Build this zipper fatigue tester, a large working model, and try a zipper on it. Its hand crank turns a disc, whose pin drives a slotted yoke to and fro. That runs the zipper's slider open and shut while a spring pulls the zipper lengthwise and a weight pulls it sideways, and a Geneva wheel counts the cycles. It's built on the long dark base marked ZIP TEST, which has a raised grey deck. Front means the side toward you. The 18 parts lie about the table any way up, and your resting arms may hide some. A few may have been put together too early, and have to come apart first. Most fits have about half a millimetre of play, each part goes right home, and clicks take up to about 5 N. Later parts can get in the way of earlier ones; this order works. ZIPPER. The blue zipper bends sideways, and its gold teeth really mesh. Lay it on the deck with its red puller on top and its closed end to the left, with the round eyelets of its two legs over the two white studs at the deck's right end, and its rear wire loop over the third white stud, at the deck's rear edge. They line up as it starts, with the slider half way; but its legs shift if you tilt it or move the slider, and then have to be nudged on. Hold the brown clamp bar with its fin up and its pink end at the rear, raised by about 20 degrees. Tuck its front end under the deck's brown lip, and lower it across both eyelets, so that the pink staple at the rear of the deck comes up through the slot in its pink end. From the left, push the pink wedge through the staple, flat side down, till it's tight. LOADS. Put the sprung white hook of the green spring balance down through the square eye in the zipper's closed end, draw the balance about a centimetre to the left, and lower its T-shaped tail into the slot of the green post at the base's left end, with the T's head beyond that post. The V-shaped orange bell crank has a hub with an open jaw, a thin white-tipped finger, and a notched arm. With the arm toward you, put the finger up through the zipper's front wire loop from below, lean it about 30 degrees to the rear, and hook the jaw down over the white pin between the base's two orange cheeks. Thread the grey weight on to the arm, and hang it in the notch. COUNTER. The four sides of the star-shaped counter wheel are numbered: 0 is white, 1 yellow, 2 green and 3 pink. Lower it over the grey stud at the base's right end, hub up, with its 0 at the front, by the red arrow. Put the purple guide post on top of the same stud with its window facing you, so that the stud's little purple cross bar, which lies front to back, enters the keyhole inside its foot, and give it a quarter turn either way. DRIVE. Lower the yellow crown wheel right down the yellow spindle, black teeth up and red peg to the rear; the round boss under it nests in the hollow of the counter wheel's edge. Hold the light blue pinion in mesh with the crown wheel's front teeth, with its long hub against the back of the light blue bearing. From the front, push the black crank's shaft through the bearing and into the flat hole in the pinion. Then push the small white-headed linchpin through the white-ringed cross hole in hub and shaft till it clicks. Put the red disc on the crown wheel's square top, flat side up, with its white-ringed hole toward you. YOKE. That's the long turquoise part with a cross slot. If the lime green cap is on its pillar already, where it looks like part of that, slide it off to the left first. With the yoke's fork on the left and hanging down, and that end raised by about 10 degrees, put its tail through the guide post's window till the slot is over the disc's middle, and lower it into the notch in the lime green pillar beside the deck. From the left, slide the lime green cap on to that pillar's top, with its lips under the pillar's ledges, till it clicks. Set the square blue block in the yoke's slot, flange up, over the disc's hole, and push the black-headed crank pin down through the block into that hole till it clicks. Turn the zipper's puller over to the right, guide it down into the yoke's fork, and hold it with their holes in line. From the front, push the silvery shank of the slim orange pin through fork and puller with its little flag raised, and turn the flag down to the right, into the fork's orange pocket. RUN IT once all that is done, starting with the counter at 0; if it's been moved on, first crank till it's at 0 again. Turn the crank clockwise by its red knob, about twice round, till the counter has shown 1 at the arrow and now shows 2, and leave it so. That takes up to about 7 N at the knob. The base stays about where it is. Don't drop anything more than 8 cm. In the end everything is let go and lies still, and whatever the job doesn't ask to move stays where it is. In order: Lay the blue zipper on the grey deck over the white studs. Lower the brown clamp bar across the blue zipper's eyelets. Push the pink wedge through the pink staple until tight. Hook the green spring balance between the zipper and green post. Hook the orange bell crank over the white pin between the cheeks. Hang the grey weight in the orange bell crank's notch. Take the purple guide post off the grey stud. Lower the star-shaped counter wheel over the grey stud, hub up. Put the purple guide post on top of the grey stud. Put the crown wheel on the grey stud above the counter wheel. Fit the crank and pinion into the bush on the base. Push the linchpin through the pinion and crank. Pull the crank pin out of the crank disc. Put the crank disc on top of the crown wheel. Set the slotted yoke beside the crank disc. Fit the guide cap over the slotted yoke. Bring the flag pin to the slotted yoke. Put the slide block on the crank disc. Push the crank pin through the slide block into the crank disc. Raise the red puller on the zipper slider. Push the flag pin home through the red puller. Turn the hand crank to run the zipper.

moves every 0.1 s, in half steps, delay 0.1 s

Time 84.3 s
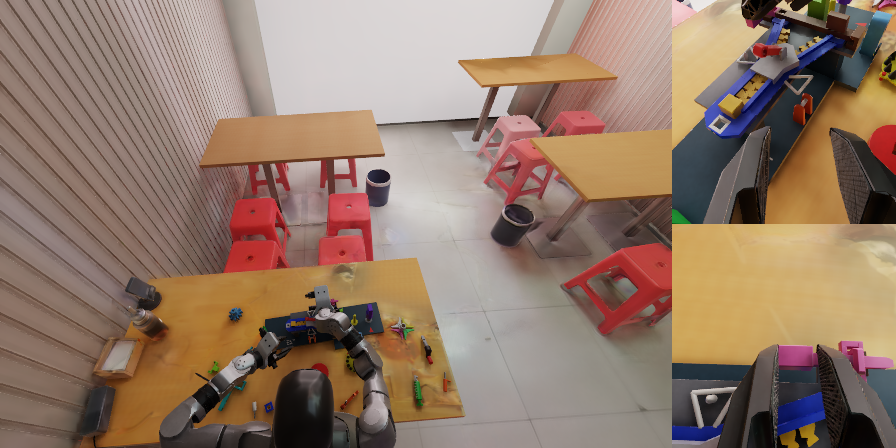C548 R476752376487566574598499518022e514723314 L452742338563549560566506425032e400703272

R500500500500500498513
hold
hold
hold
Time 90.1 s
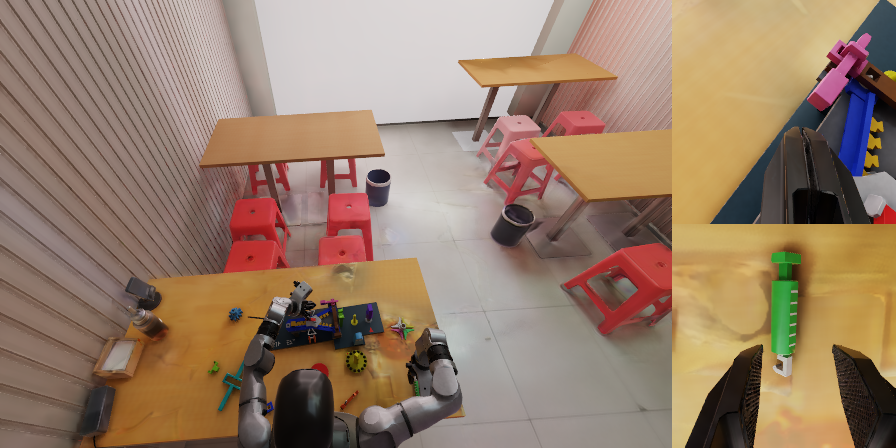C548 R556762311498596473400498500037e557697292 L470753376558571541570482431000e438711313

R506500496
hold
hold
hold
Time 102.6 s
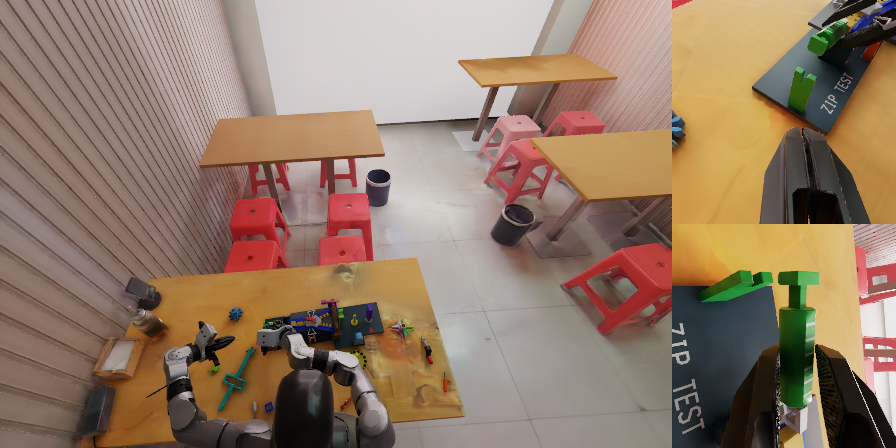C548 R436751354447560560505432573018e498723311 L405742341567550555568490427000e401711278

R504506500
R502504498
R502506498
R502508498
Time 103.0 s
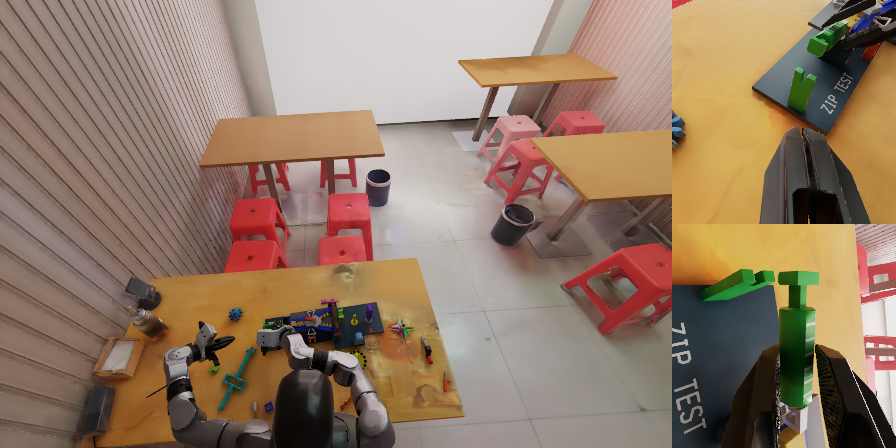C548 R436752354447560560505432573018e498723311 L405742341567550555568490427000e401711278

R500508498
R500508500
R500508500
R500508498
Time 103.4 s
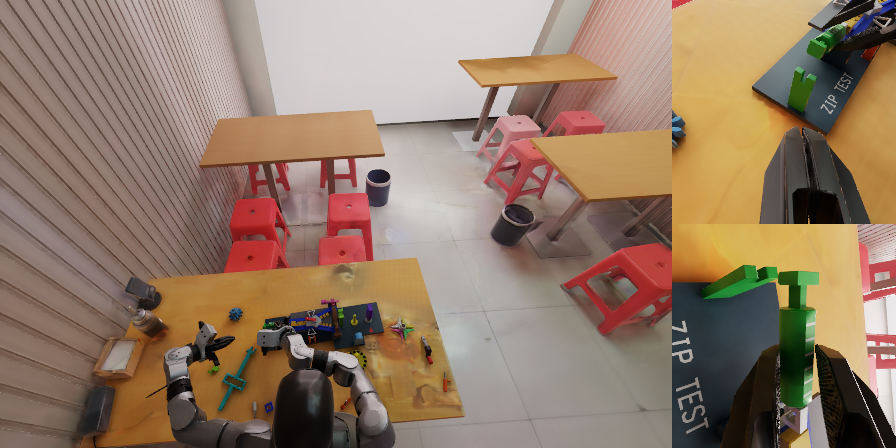C548 R436753354448561560506432573018e498724310 L405742341567550555568490427000e401711278

R498510498
R498510498
R498512498
R498512498
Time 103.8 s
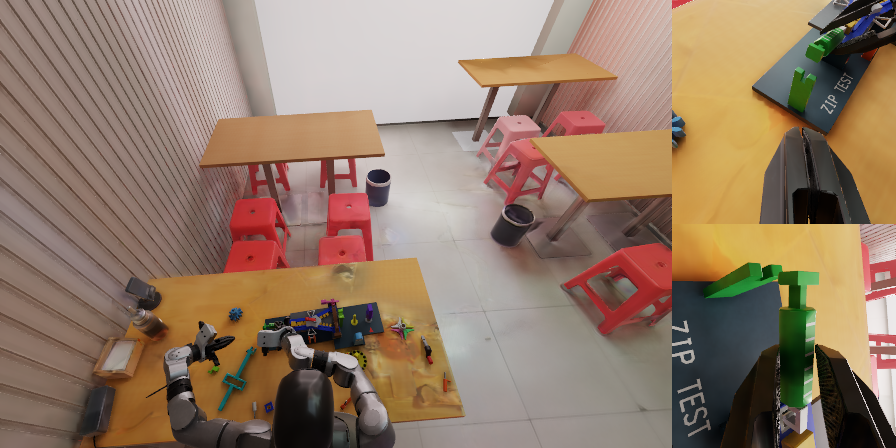C548 R436754354448561560506432574018e498724310 L405742341567550555568490427000e401711278

R498510498
R498506498
hold
hold
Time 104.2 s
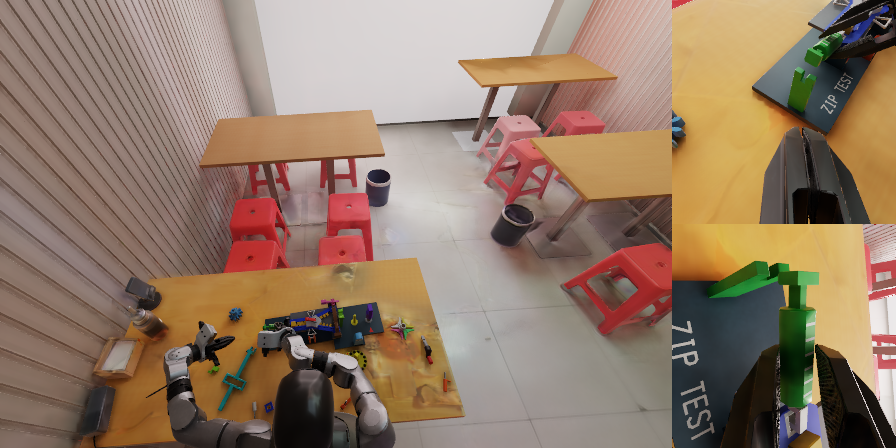C548 R436755354447561560506432574018e498725310 L405742341567550555568490427000e401711278

hold
R496504498
R492506497500498498490
R492504499
R496500500
hold
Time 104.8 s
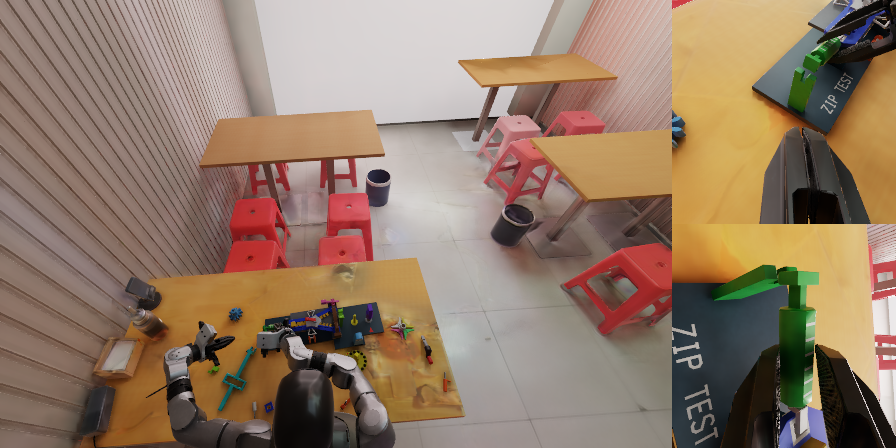C548 R435756354448561559505433574018e497725309 L405742341567550555568490427000e401711278

hold
R494496498
R490496497
R488496495
R484496495
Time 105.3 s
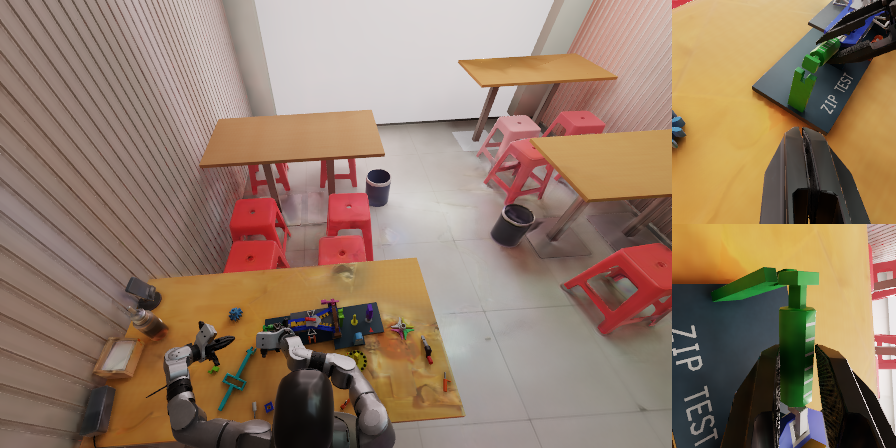C548 R435756354448561560504432574018e496724309 L405742341567550555568490427000e401711278

R484496495500496502490
R484496495
R482496493
R483496491
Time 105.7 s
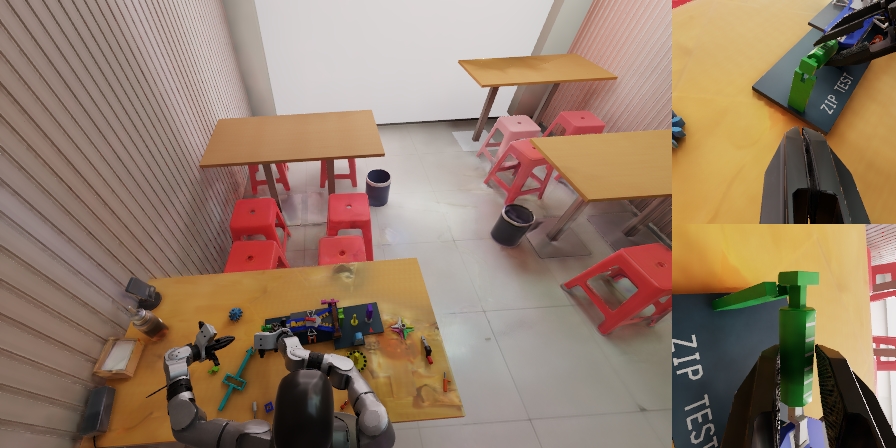C548 R433756353448561560504432573018e495724309 L405742341567550555568490427000e401711278

R485498491500496498490
R489500491500496496490
R490502493501496492490
R492504493501496490490
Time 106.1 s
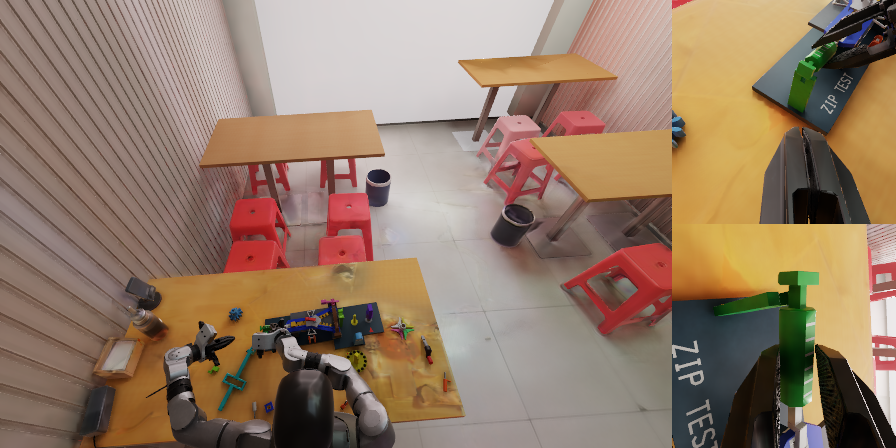C548 R432756353449562560503432573018e493723308 L405742341567550555568490427000e401711278

R492504493501498490490
R492504493501498492490
R494502496501498492490
R492502495503496490490
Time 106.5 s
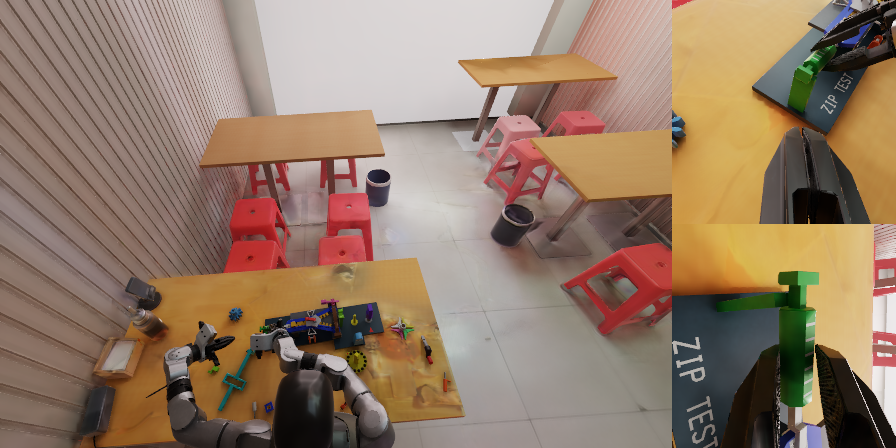C548 R432756353453564560499431573018e491721307 L405742341567550555568490427000e401711278

R492502495503496490490
R492504493503496490490
R492504493501496488490
R494506494501496486490
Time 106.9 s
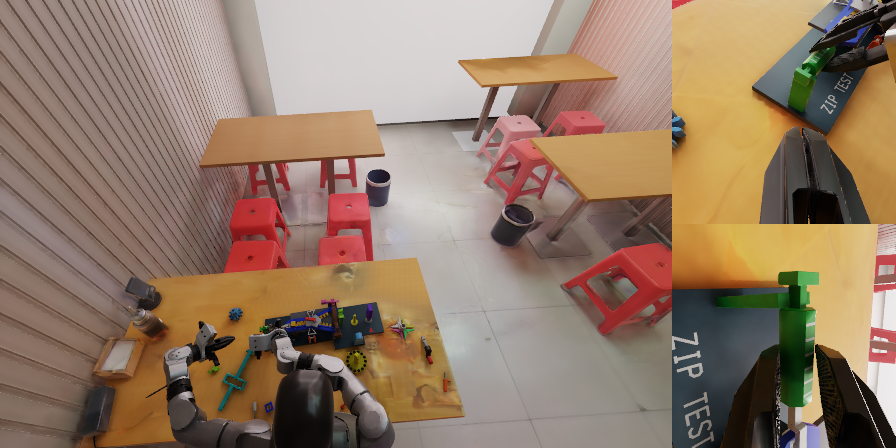C548 R432757353457566562495430571018e488719307 L405742341567550555568490427000e401711278

R494508494501496486490
R496510494501496486490
R496508494501496490490
R494504494500496494490
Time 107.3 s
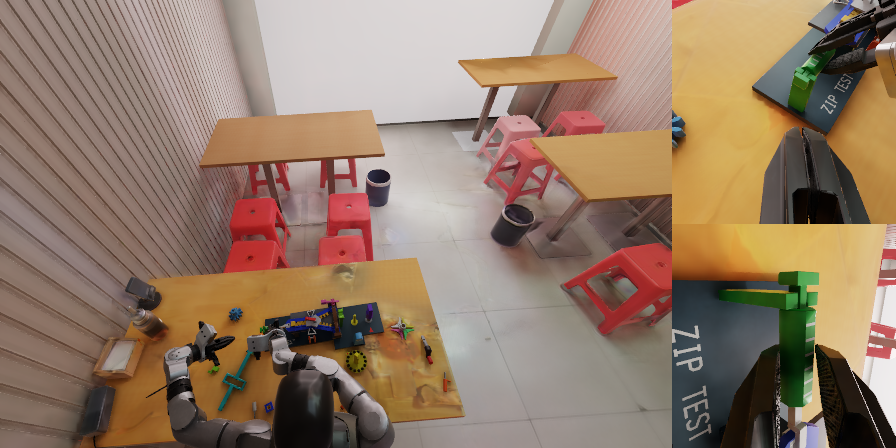C548 R432757353462569562489430571018e485717305 L405742341567550555568490427000e401711278

R492502493
R492500493
R492500493
R492500493
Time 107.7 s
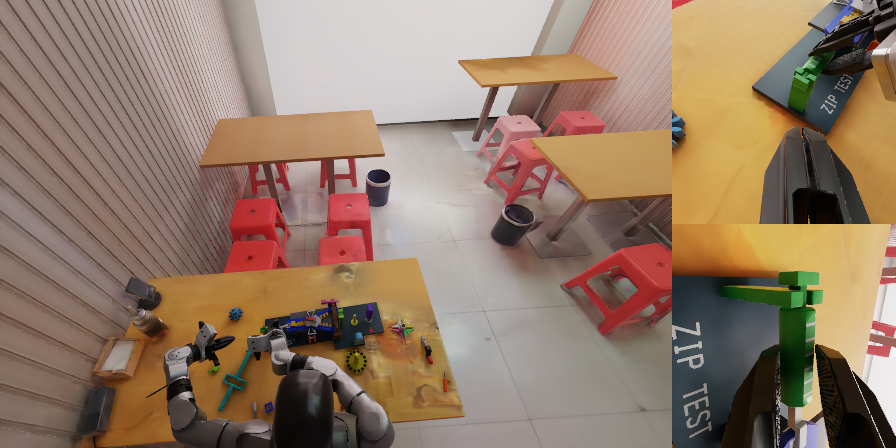C548 R432758353464569562488430570018e484717304 L405742341567550555568490427000e401711278

R492500493
R492500493
R492500493
R494500494
R500500500500500500490
R506500504502502498490
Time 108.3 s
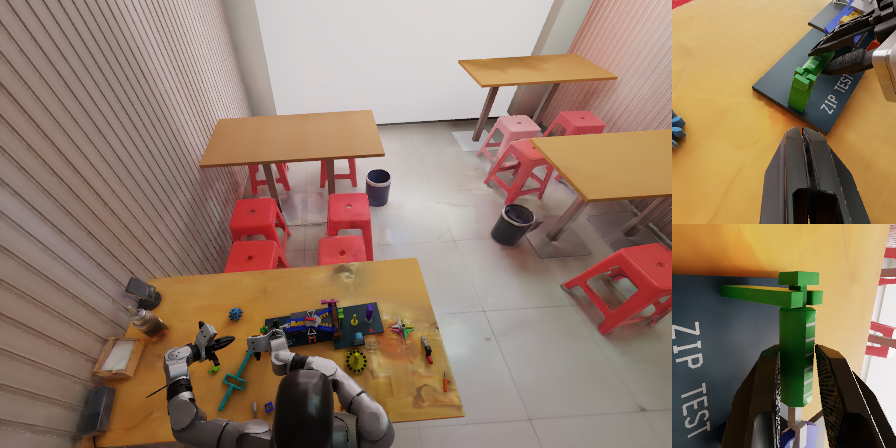C548 R432758353464569563487430570018e484717304 L405742341567550555568490427000e401711278

R506502504
R506502504
R506502504500502500519
R506502504500502500519
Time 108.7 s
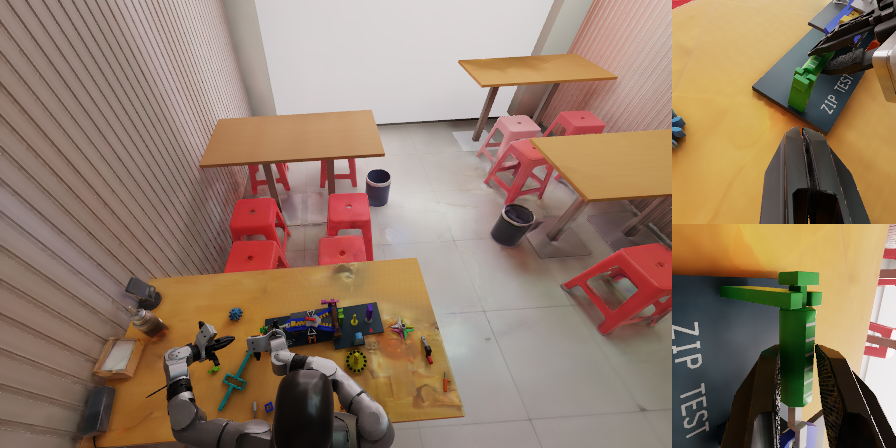C548 R432758353463569562486430570020e484717304 L405742341567550555568490427000e401711278

R508500507500504500513
R519504513500508496500
R517504513500508498500
R511500509
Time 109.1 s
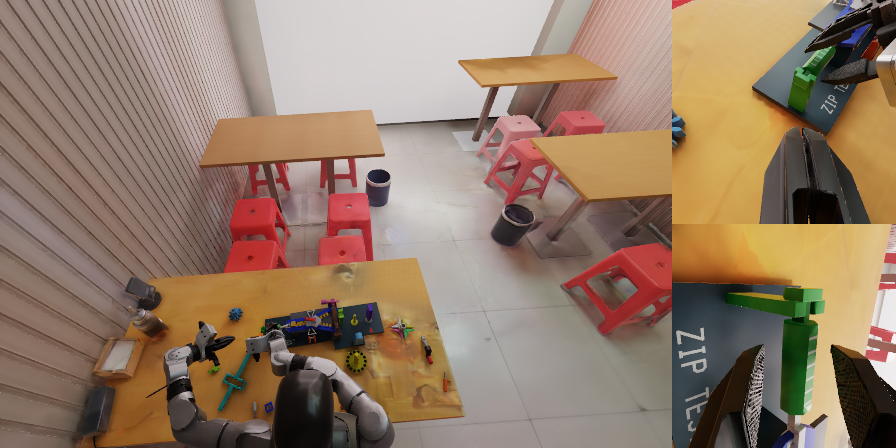C548 R431758353463569562486430570035e484717304 L405742341567550555568490427000e401711278

R506500504
R504494496
R505490488
R510480479
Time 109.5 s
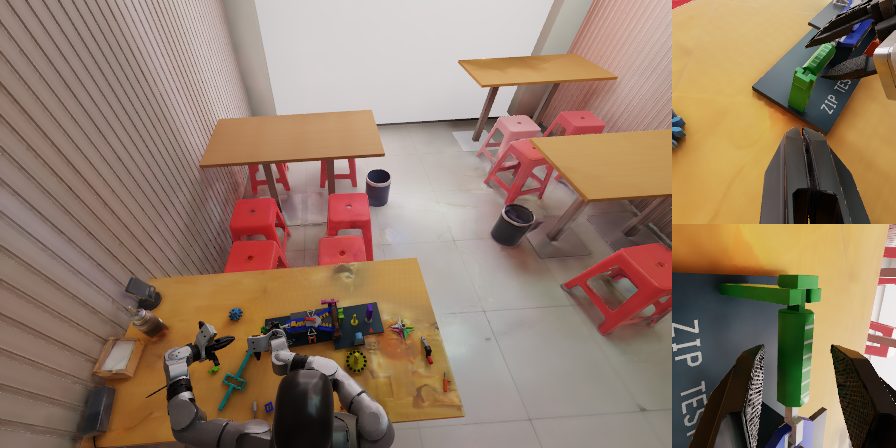C548 R433757353464569563487430570035e485717305 L405742341567550555568490427000e401711278

R512472469
R514468469
R512470467
R508482479
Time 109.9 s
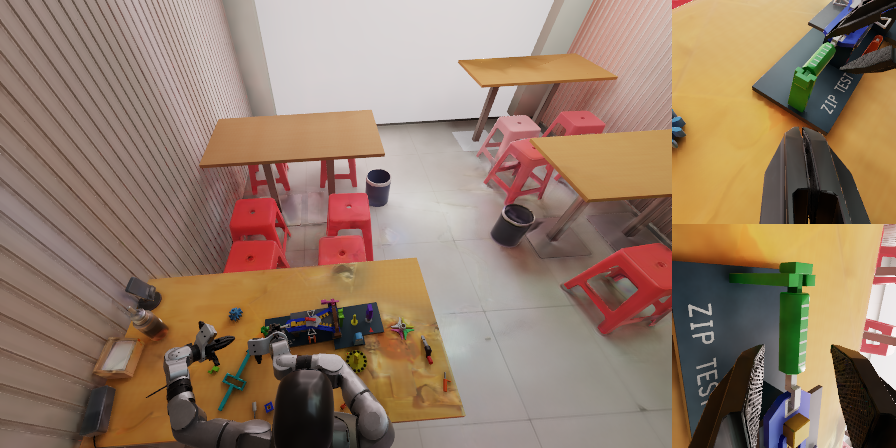C548 R435753349464569563487430570035e489717308 L405742341567550555568490427000e401711278

R503490490
R498494498
R498496502
R498496502
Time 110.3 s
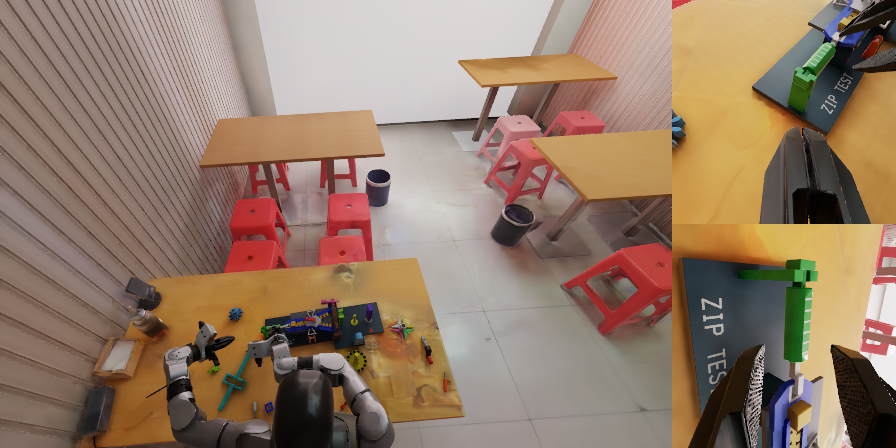C548 R436752347464569562487430570035e490717309 L405742341567550555568490427000e401711278

hold
hold
hold
hold
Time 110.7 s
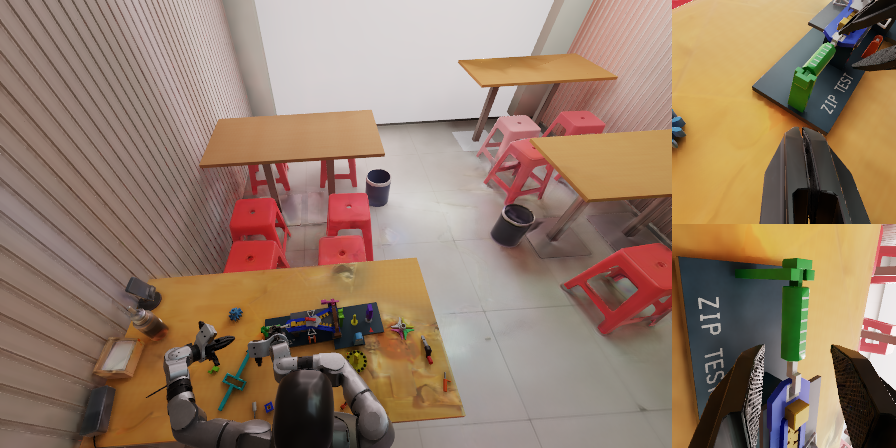C548 R436751347464569563487430570035e490717309 L405742341567550555568490427000e401711278

hold
R510482497498496500500
R519466493496494500500
R540472495484484497500
R559492494468476494500
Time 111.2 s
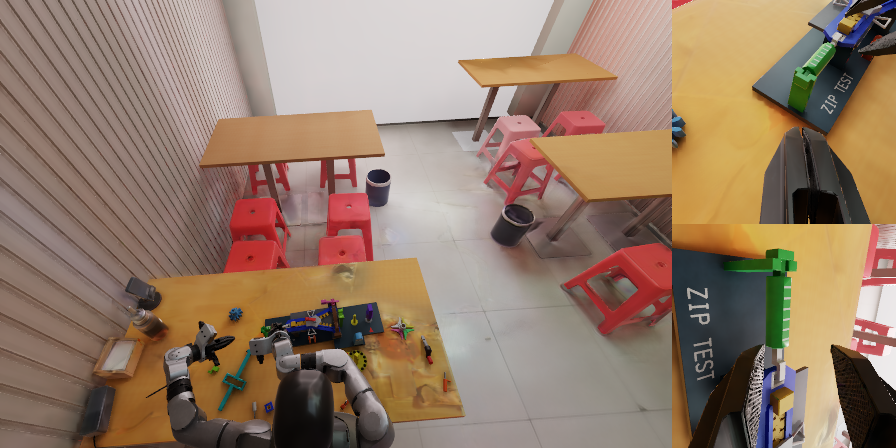C548 R439747348463570561485430570035e494715312 L405742341567550555568490427000e401711278

R579512492460468493500
R580522478456462495500
R589528462452462496500
R594528453450462498500
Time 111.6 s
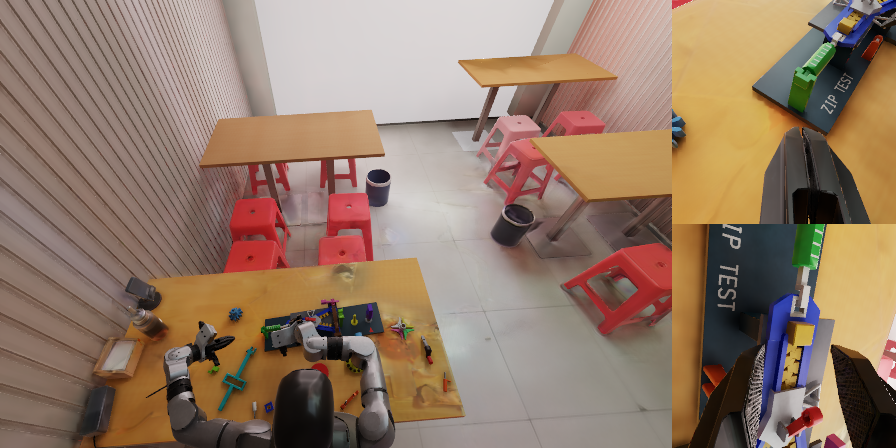C548 R456749350460583539471448581035e512711318 L405742341567550555568490427000e401711278

R601522439452464502500
R603516431452466504500
R602504419453468509500
R603498415453468511500
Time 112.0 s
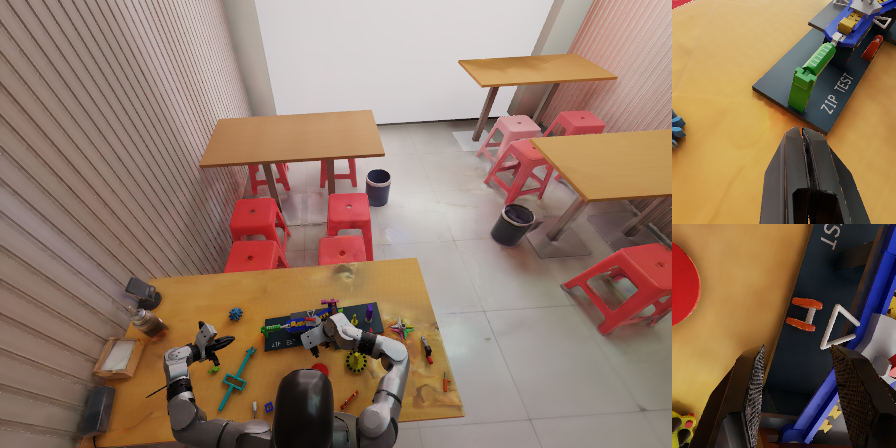C548 R477754341458590506456474586035e533711314 L405742341567550555568490427000e401711278

R601490407457470515500
R597484403459472517500
R590482398460476521500
R582484398464478523500
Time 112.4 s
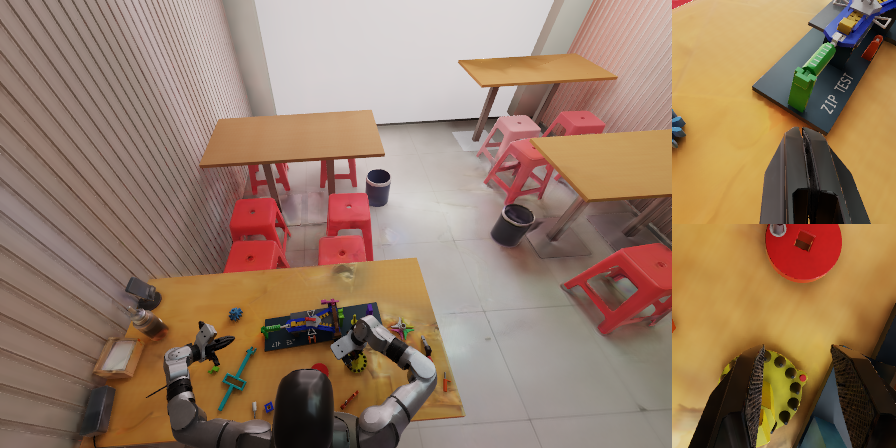C548 R498755326455586475444494583035e549710304 L405742341567550555568490427000e401711278

R561504408472482524500
R544524421478486522500
R518534449487492515500
R504538472493498510500
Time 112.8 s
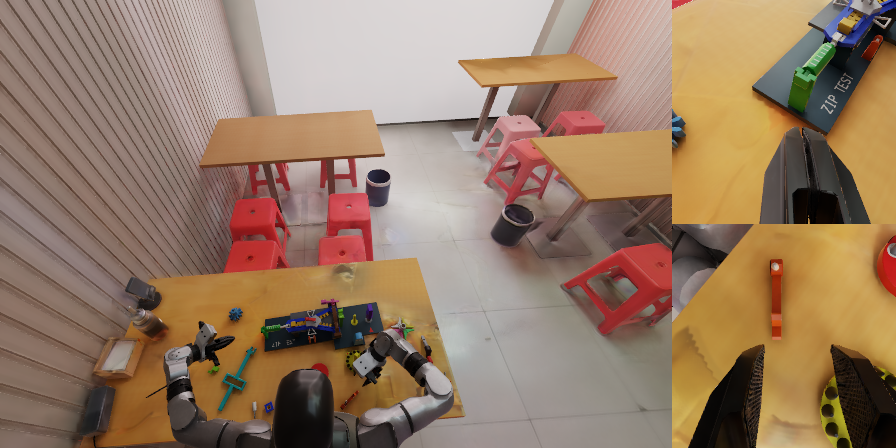C548 R510759310450575456435502576035e556710294 L405742341567550555568490427000e401711278

R499526490
R500512494
hold
hold
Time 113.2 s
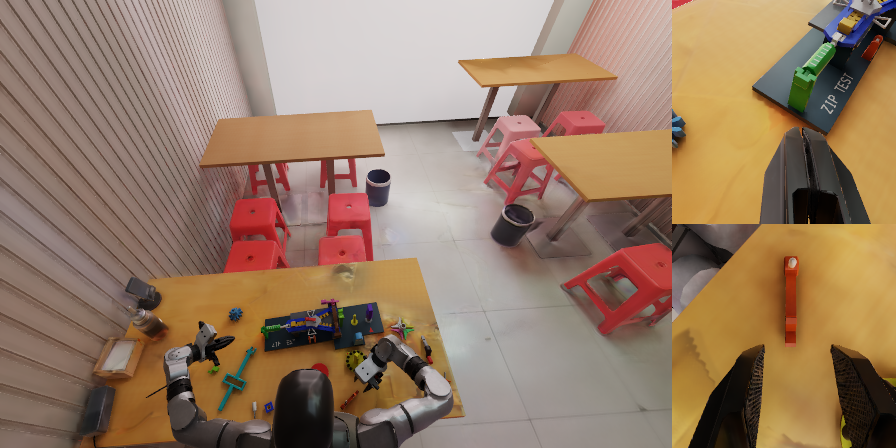C548 R510763308449573455434501575035e556712293 L405742341567550555568490427000e401711278

hold
R493508489494504504486
R485518481494506506486
R478528476496504506492
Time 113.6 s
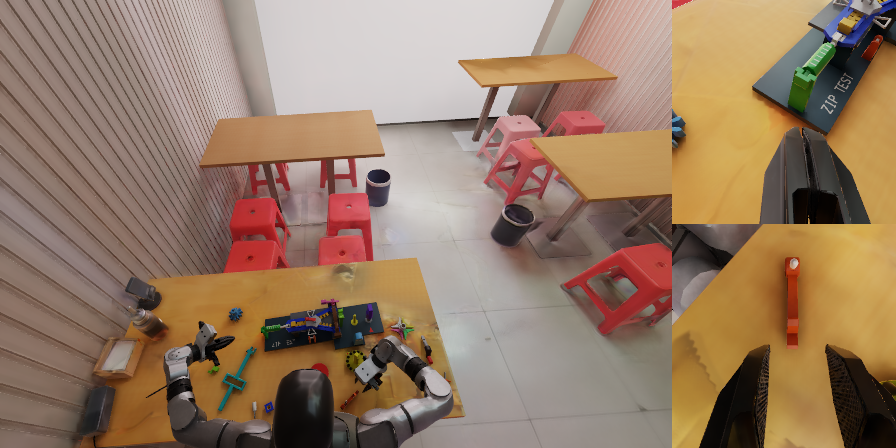C548 R509764307448572454435501576026e556713293 L405742341567550555568490427000e401711278

R478532476
R477530480
R481528483
R489518487
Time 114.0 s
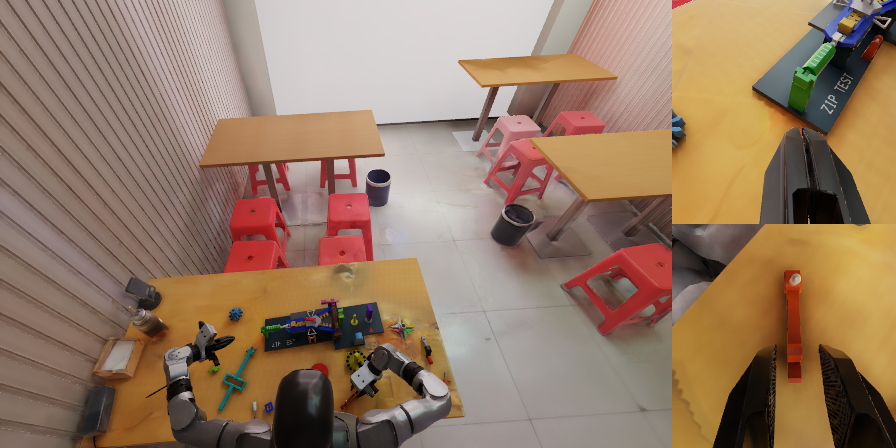C548 R505769303446571454435500576022e555716293 L405742341567550555568490427000e401711278

R495508492
R498502496
R500502496
R500500496498500500478
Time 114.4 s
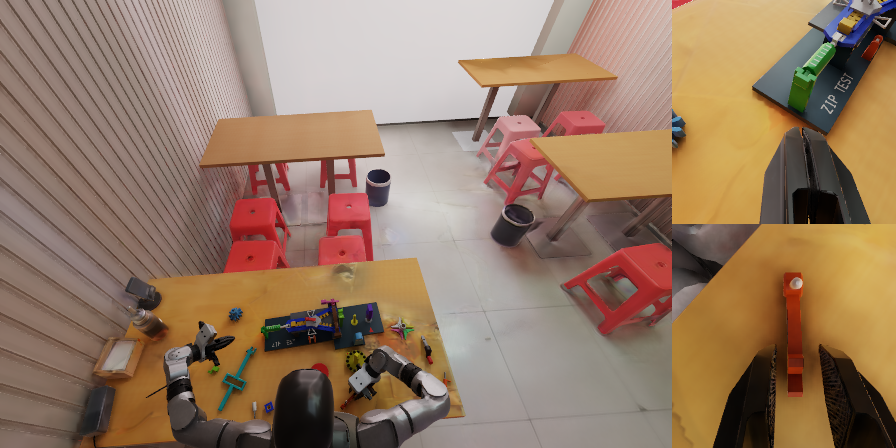C548 R504771303447571454436500576022e555717293 L405742341567550555568490427000e401711278

R500500496498500500478
R500500496498500500493
R500500498498500500494
R498500498498500500494
R498500498498502500494
R498492500
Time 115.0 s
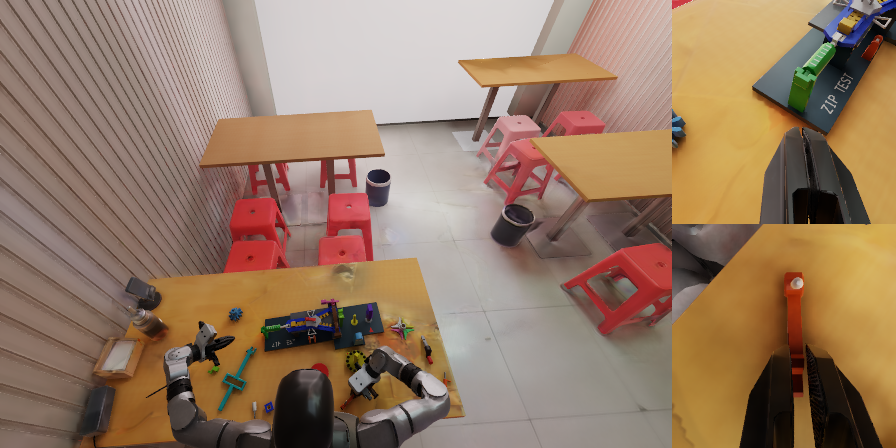C548 R504771302447571454436501576007e555717293 L405742341567550555568490427000e401711278

R500486500
R500470500
R500456502
R498454504
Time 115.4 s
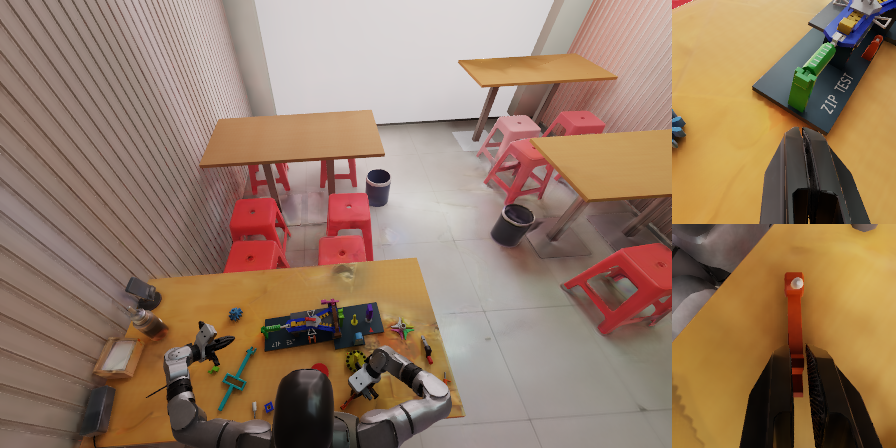C548 R504768302447571454436502577007e556715292 L405742341567550555568490427000e401711278

R496460504
R496476504
R498488504
R500494504
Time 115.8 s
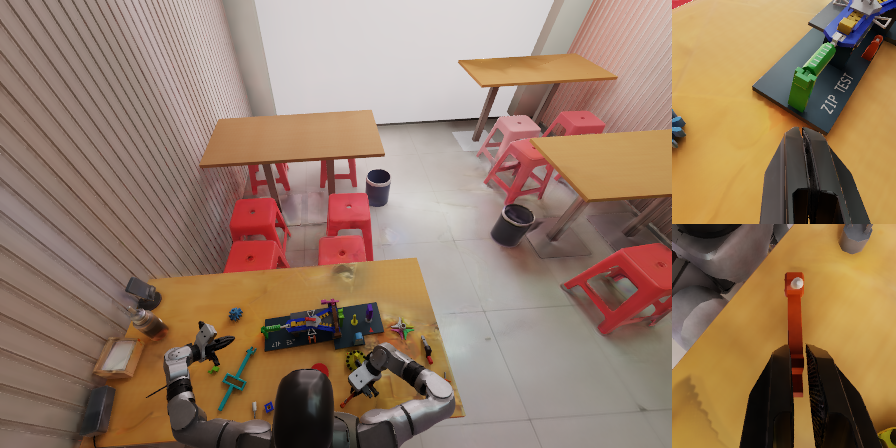C548 R504763302446571454436502577007e557712292 L405742341567550555568490427000e401711278

R500496504
R500496504
R500498504
hold
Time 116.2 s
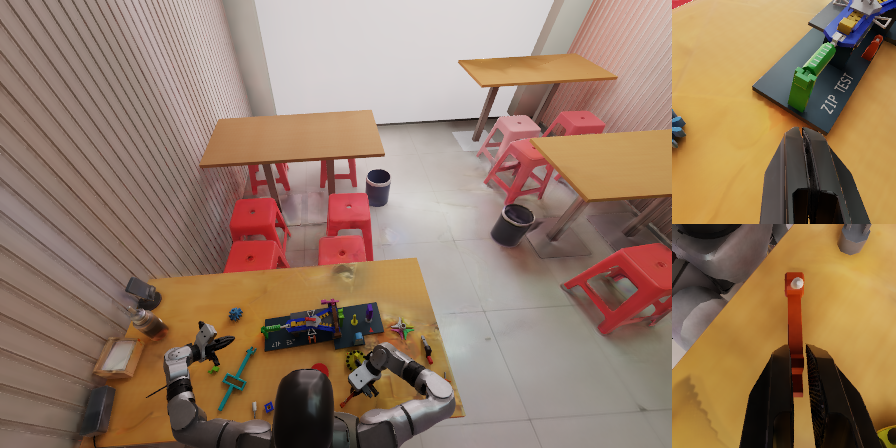C548 R504762302446571454436502577007e557711292 L405742341567550555568490427000e401711278

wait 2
R512500507506516498494
R525502514512530495494
R537504521521548493494
R538504527525556494494
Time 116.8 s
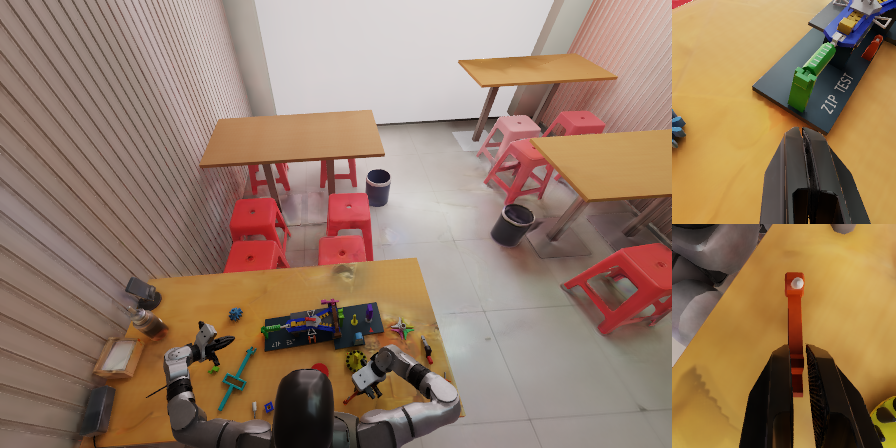C548 R508763304443574464446500584007e559707288 L405742341567550555568490427000e401711278

R540502529527560494493
R536502529526558496493
R536502527526556496493
R538504525524556496493
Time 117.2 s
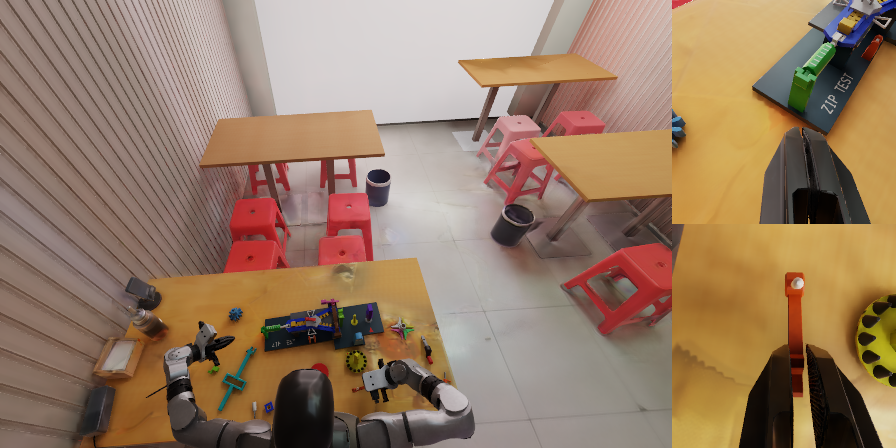C548 R516763309441581499480487597007e560695280 L405742341567550555568490427000e401711278

R542506523522558496493
R547506521523560494493
R551508520521562493493
R555510520521564492493
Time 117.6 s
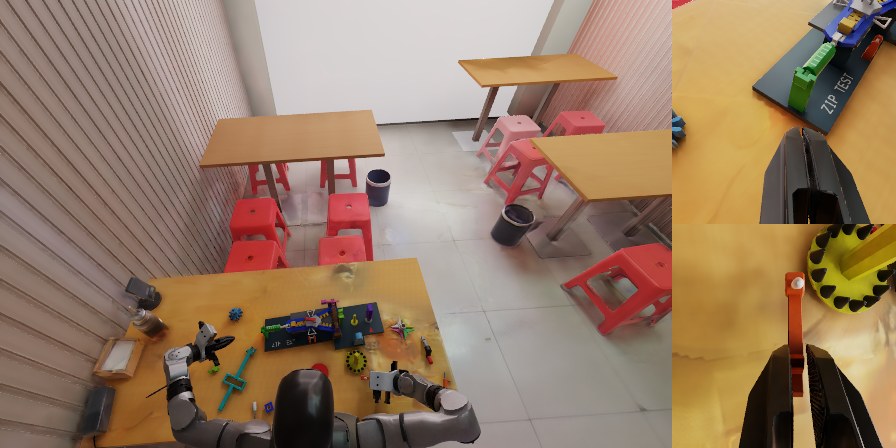C548 R524763314449580532514471595007e559688278 L405742341567550555568490427000e401711278

R559512518523566490493
R565512517523568488493
R567512515521570488493
R567512515521570488493
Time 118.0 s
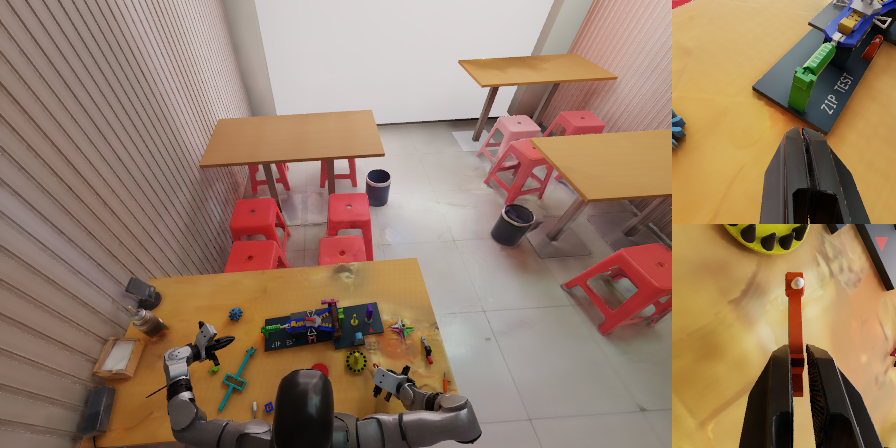C548 R533764319472574561547455576007e559688278 L405742341567550555568490427000e401711278

R569514513521572488493
R571514511523572488493
R569512511521568486493
R567510511519564485493
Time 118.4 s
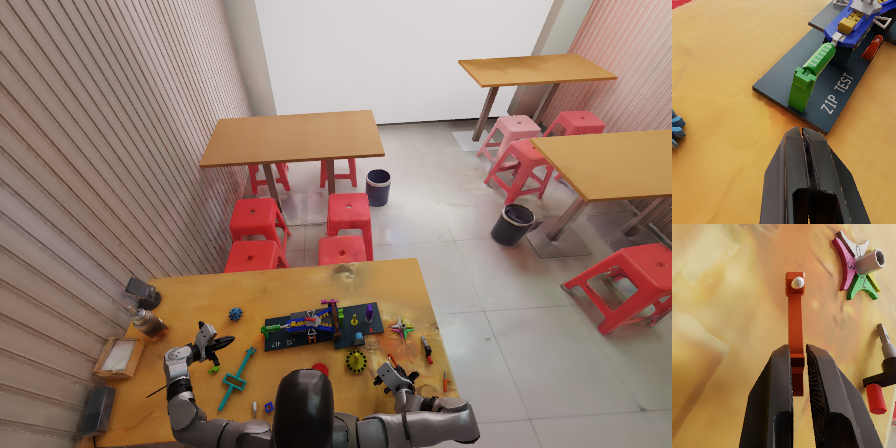C548 R542765323506563577571443541007e561695278 L405742341567550555568490427000e401711278

R556506506515550487493
R544504501511538489493e503542492
R528510498505520492493e503532488
R514514501502508494493
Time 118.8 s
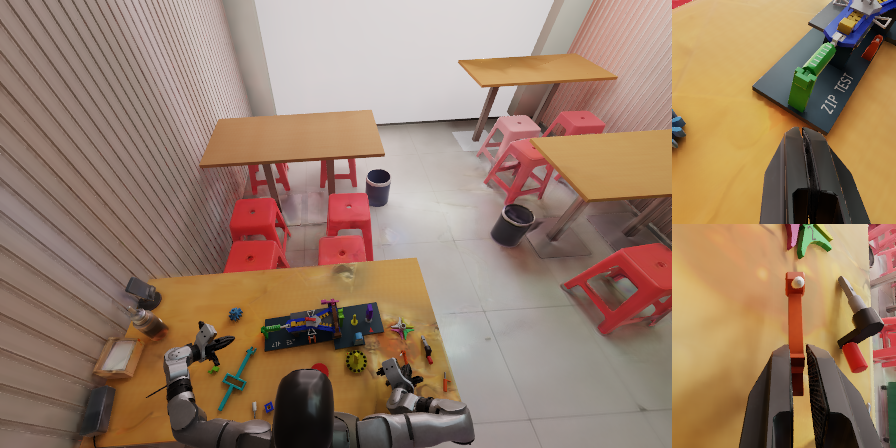C548 R550767325532556577577437514007e562704278 L405742341567550555568490427000e401711278

R508512505
R504520496
R504516496
R502514494
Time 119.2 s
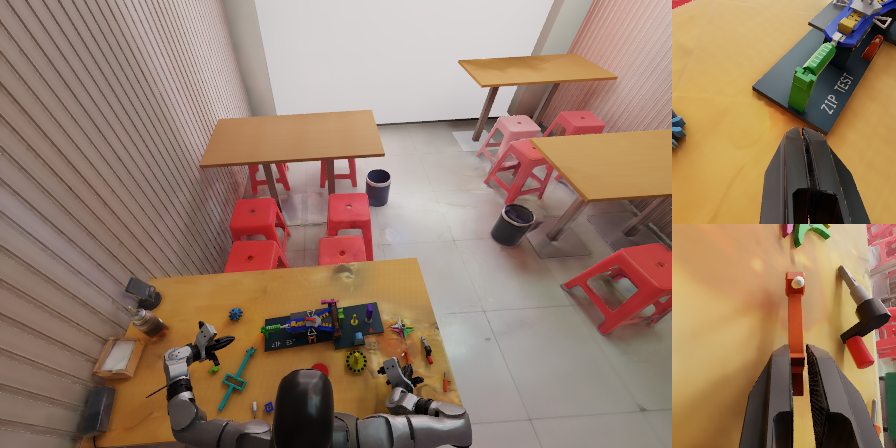C548 R551770326535554576576436510007e562708277 L405742341567550555568490427000e401711278

R503512492
R501514490
R499510492
R499506492
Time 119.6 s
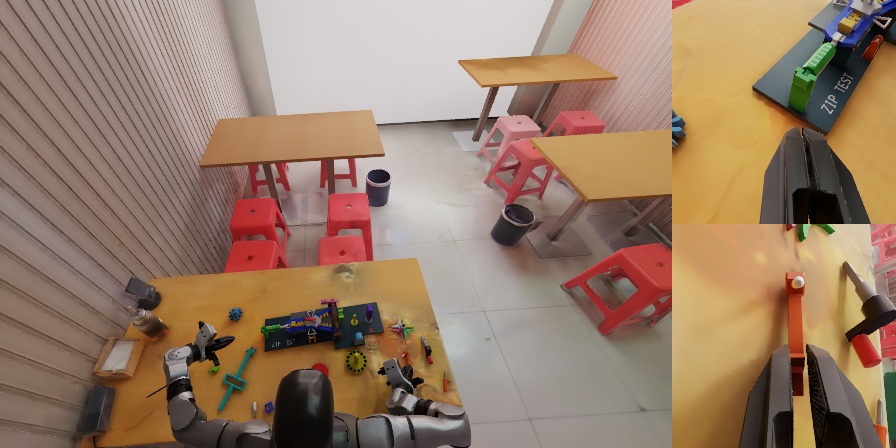C548 R552771326535554576576436510007e562710277 L405742341567550555568490427000e401711278

R499506492
R499506492
R499506492
R499506492
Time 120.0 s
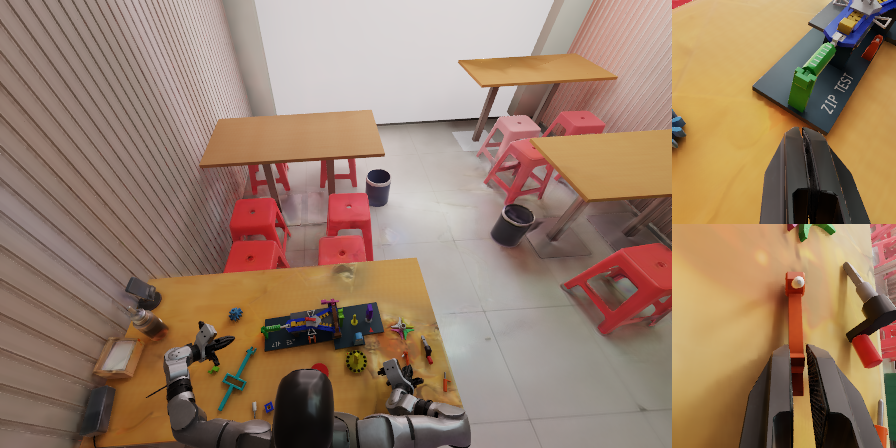C548 R552771326535554577576435510007e562710277 L405742341567550555568490427000e401711278

R500504494
R500504494
R500504496
R500504496
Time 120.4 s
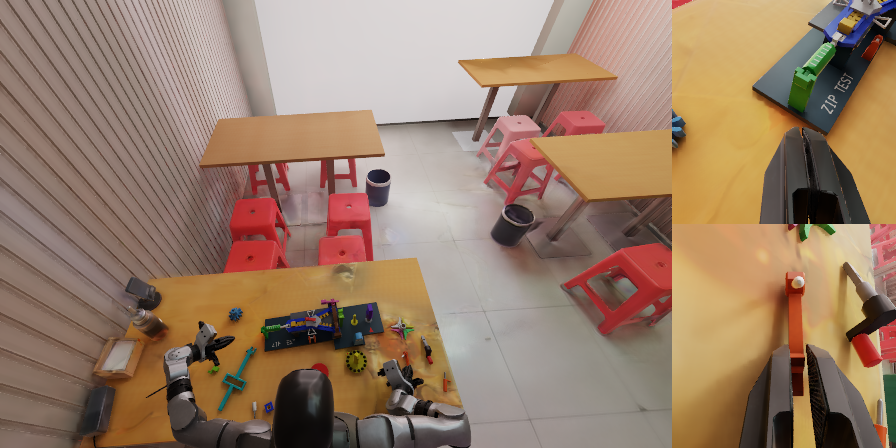C548 R552771325535553577575435511007e562710277 L405742341567550555568490427000e401711278

R500504496
R500502496
R500502498
hold
R500500502
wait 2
R500498502500502500514
R498498502502502500514
R498498504502502502510
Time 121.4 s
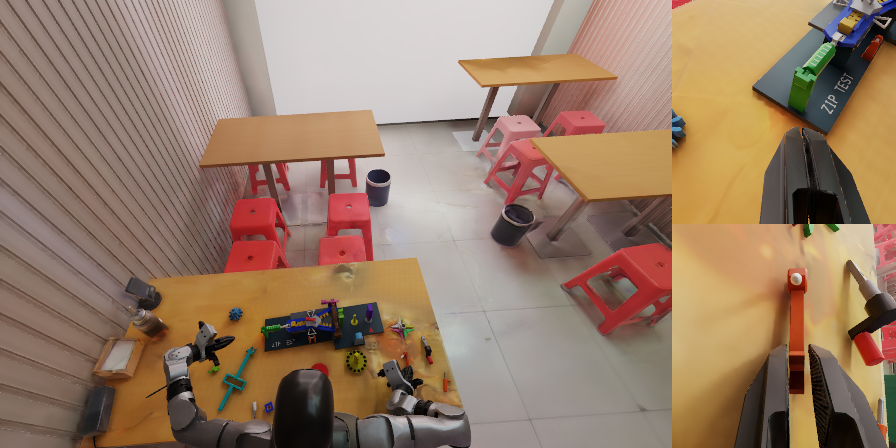C548 R552772325536554576575434512014e562710277 L405742341567550555568490427000e401711278

R498496506
R496496506
R496498506
R494490498
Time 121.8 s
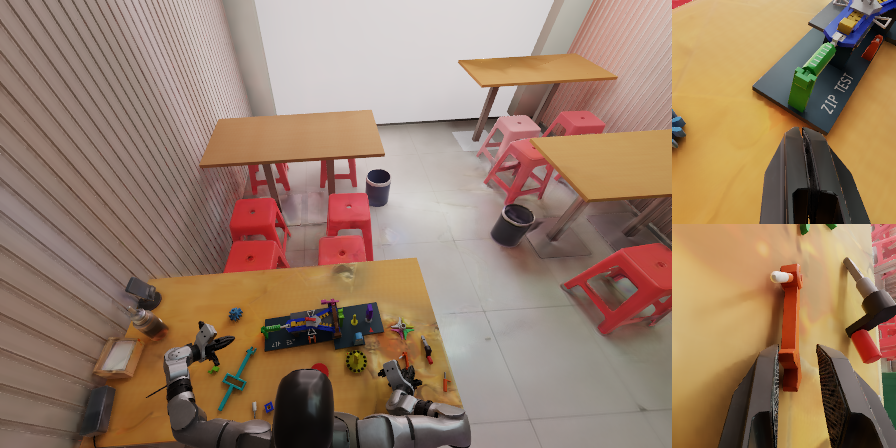C548 R552771325536554576575434511019e562710277 L405742341567550555568490427000e401711278

R491482491
R486466477
R484450469
R483448465
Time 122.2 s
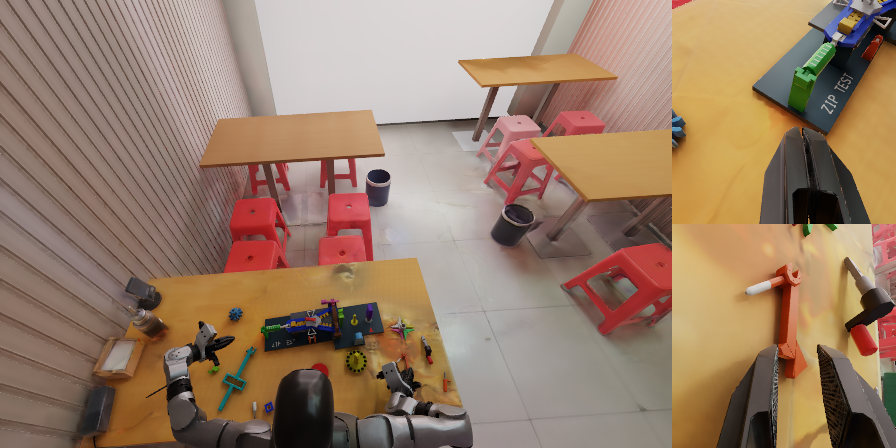C548 R550769322535555576575435512020e562707276 L405742341567550555568490427000e401711278

R480454466
R487470481
R494482494
R502490502
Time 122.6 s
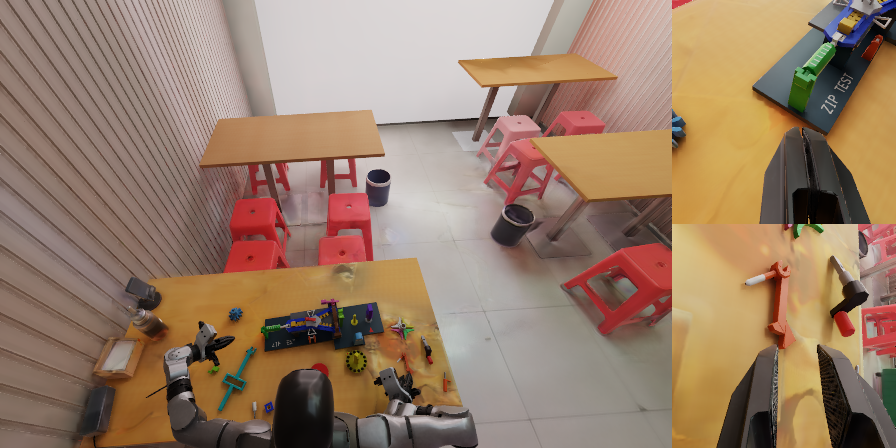C548 R547763316535556575576436512020e562702276 L405742341567550555568490427000e401711278

R504492502
R502494502
R502494502
R502496502
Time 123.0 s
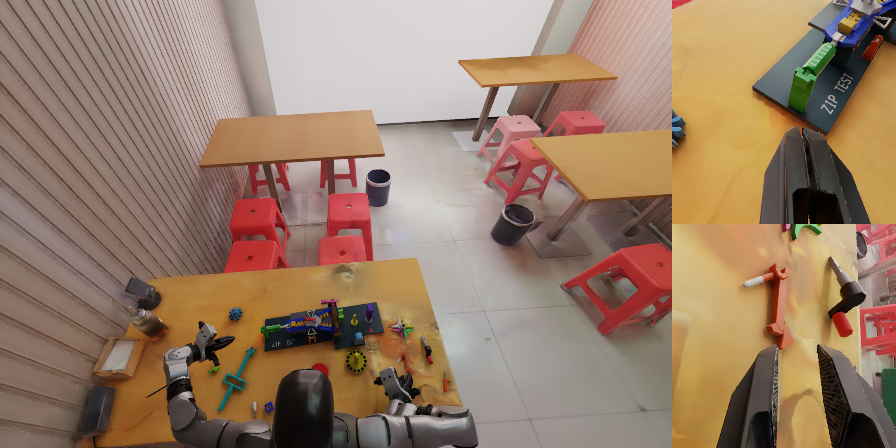C548 R547762316535555576576436511020e562702276 L405742341567550555568490427000e401711278

hold
hold
hold
R491488511504484494516
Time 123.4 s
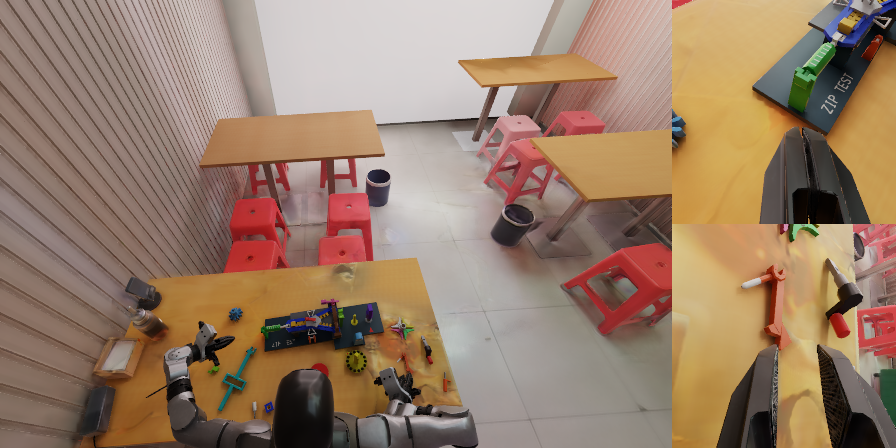C548 R547762316535554576576436511020e562701276 L405742341567550555568490427000e401711278

R480480523509468491516
R462476529509444483508
R450480530508428477500
R448488520504420468500
